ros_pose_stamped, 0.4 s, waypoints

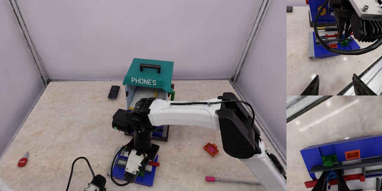R 172 15 42, -16 3 -99, 42 91 -4, 18. L 66 114 46, 76 -52 -39, -50 -85 15, 60. Camera -174 19 664, 76 -2 -65, -2 -100 0
right_pose: {position: {x: 0.1718, y: 0.0145, z: 0.0416}, orientation: {x: -0.215, y: -0.973, z: 0.001, w: 0.082}}
right_gripper: {position: 0.0179}
left_pose: {position: {x: 0.0660, y: 0.1144, z: 0.0465}, orientation: {x: 0.814, y: -0.179, z: 0.513, w: 0.205}}
left_gripper: {position: 0.0596}

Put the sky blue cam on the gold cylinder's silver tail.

right_pose: {position: {x: 0.1721, y: 0.0154, z: 0.0414}, orientation: {x: -0.215, y: -0.974, z: -0.003, w: 0.077}}
right_gripper: {position: 0.0330}
left_pose: {position: {x: 0.0660, y: 0.1144, z: 0.0465}, orientation: {x: 0.814, y: -0.178, z: 0.514, w: 0.204}}
left_gripper: {position: 0.0600}
